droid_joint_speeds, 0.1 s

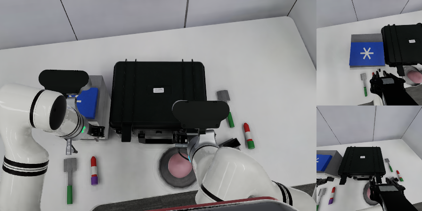R joints 27 129 -134 -111 -10 108 66, 318 -83 180, 52 -6 -85, -11 -99 0, 49. L joints -35 -127 85 93 -8 -105 -11, 356 172 150, 21 -3 -98, -12 -99 0, 24. Camera 107 26 827, 42 -5 -91, -11 -99 0

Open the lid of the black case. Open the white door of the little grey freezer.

[-0.16, -0.08, -0.18, 0.30, -0.06, -0.42, 0.13, 0.21, 0.06, -0.02, 0.05, -0.34, 0.03, 0.40, 0.05, 0.62]
